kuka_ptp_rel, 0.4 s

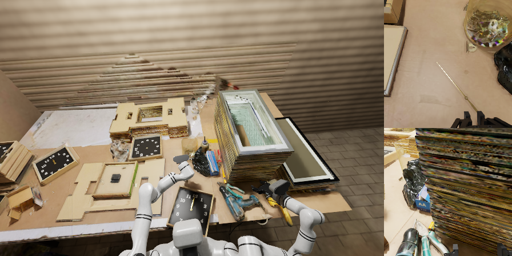R joints -11 74 -35 -99 -84 -94 148, 325 -421 174, 73 30 -62, 38 -92 0, 62. L joints -99 -97 127 50 113 87 -245, 482 16 68, 37 4 -93, 11 -99 0, 16. Camera -68 -17 1131, 69 -4 -72, -8 -100 -3

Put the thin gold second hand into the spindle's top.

L: PTP_REL {A1 0.42, A2 -2.41, A3 1.00, A4 -5.04, A5 1.41, A6 -4.06, A7 2.31}
L: GRIP(15.3)
